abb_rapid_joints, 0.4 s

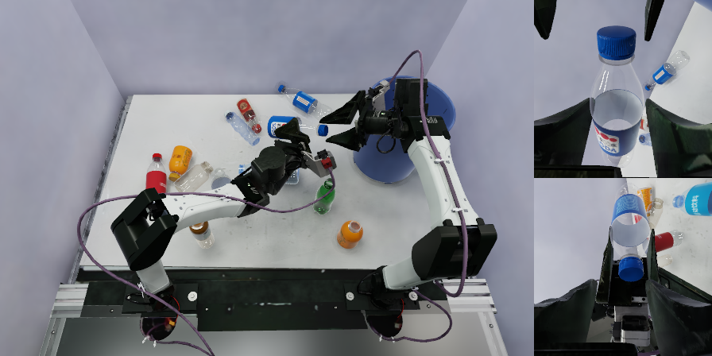R joints 2 85 86 -42 -54 56, 334 -140 328, 41 83 -38, -19 -33 -92, 60. L joints -57 99 66 35 -20 66, 369 -74 284, 81 -58 3, -22 -36 -91, 61. Camera -174 15 951, 51 0 -86, -1 -100 0
T_ROB_R: MoveAbsJ [2.2,84.9,86.1,-42.3,-54.1,56.1], vmax, fine, tool0;
T_ROB_R: g_MoveTo 60.2;
T_ROB_L: MoveAbsJ [-56.8,98.8,65.8,35.4,-19.9,65.6], vmax, fine, tool0;
T_ROB_L: g_MoveTo 60.9;

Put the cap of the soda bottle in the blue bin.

T_ROB_R: MoveAbsJ [3.6,85.2,83.2,-38.4,-51.8,57.6], vmax, fine, tool0;
T_ROB_R: g_MoveTo 60.6;
T_ROB_L: MoveAbsJ [-56.4,98.6,65.5,35.7,-19.6,65.3], vmax, fine, tool0;
T_ROB_L: g_MoveTo 20.8;
